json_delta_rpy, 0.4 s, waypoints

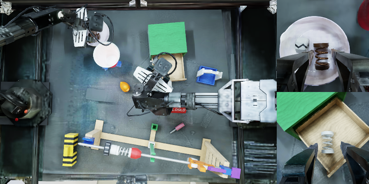R 131 -95 61, 57 -40 -72, -58 -82 0, 39. L 290 186 23, -1 -38 -93, -100 4 0, 31. Camera -9 -22 846, 7 2 -100, 1 -100 -2

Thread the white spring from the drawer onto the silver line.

{"right": {"position": {"x": 20.9, "y": -12.8, "z": -24.0}, "rotation": {"roll": 0.0, "pitch": 0.1, "yaw": 0.0}}, "left": {"position": {"x": -3.3, "y": 12.1, "z": 77.0}, "rotation": {"roll": -0.1, "pitch": 0.2, "yaw": -0.4}, "grip": 0.49}}
